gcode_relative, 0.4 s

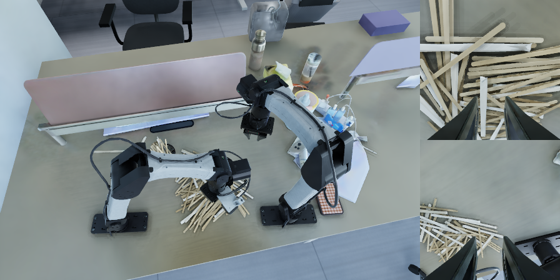R 238 -190 192, 0 0 -100, -31 -95 0, 30. L 79 -46 52, -1 3 -100, -64 77 3, 32. Camera -200 -24 896, 52 -1 -85, -4 -100 -1

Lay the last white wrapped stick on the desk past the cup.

T1 G91 G1 X0.0 Y0.0 Z0.0 A0.0 B0.0 C0.0 S29.8
T2 G91 G1 X0.2 Y0.1 Z-0.9 A0.0 B0.0 C0.1 S32.6
